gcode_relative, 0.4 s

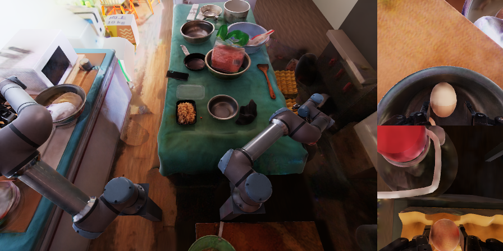R 642 -907 81, -1 1 -100, -2 100 1, 42. L 390 983 517, 0 -1 -100, 61 -79 1, 52. Camera -194 -15 1405, 53 1 -85, -1 -100 -2

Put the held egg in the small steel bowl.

T1 G91 G1 X-7.2 Y5.4 Z112.7 A1.4 B-0.1 C0.0 S25.0
T2 G91 G1 X4.5 Y-57.3 Z85.8 A-2.3 B1.5 C2.0 S52.6
